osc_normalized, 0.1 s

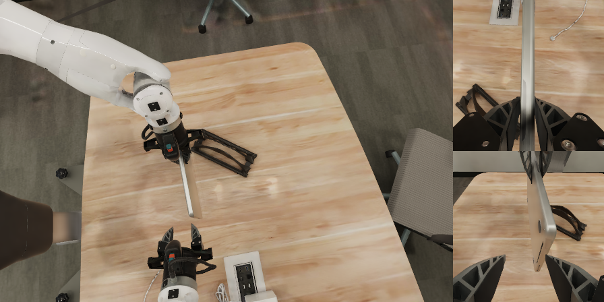R 452 -64 243, -1 71 -71, 100 1 1, 49. L 469 125 236, 5 -42 -90, -100 -8 -1, 14. Camera 566 -44 971, 4 24 -97, 99 -14 1

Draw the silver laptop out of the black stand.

[0.000, 0.000, 0.000, 0.000, 0.000, 0.000, -0.22, -0.012, -0.004, -0.007, 0.001, 0.001, -0.015, 1.00]
